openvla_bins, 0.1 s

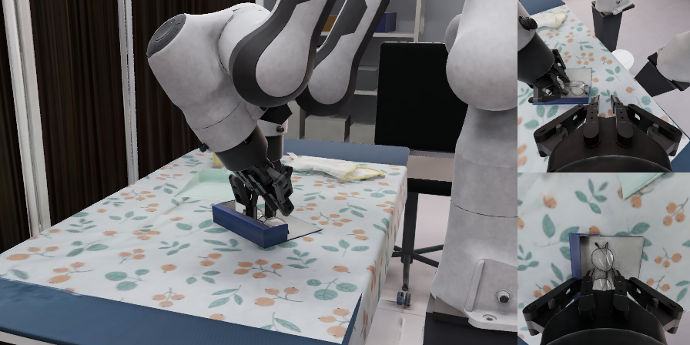R 4 76 1078, -2 96 28, 78 -16 61, 34. L 31 47 921, 46 69 57, 61 22 -76, 24. Camera 406, 0 -96 -28

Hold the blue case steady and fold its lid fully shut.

129 126 129 128 128 128 103 128 128 128 128 128 128 72
